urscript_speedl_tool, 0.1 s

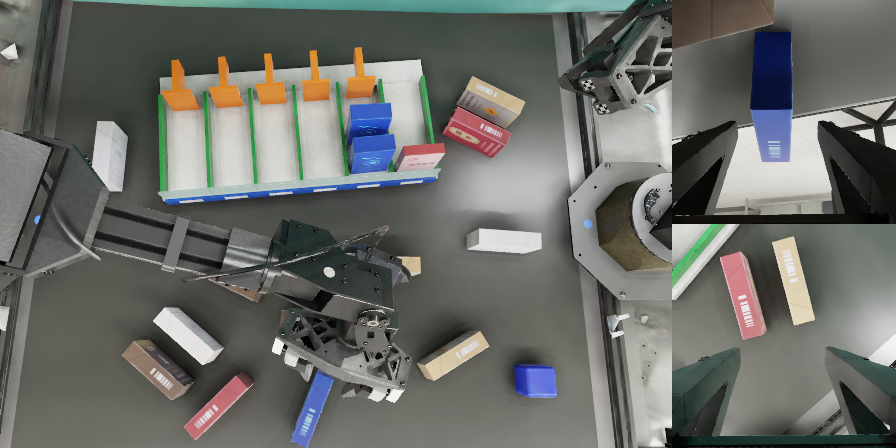R 295 461 288, -33 90 30, 67 0 74, 44. L 12 605 -72, -19 87 -46, 93 1 -37, 40. Camera 677, 4 98 21, 100 -4 0

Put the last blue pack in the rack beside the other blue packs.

speedl(in_tool([0.000, 0.000, 0.000, 0.00, 0.00, 0.00]), a=5) # right
rq_move(60) # right
speedl(in_tool([0.023, 0.002, 0.060, 0.00, 0.00, 0.00]), a=5) # left
rq_move(74) # left
